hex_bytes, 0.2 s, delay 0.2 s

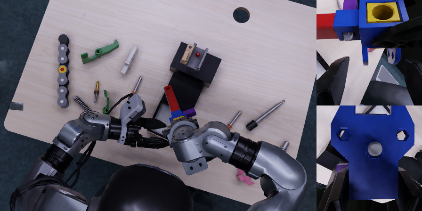R 52 903 107, -2 95 33, -94 9 -32, 40. L 13 922 88, 96 27 -9, 12 -68 -73, 57. Camera 1082, 0 99 17, 100 0 0

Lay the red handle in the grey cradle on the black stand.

8037F8803800800800FFF8008008008008008004AE
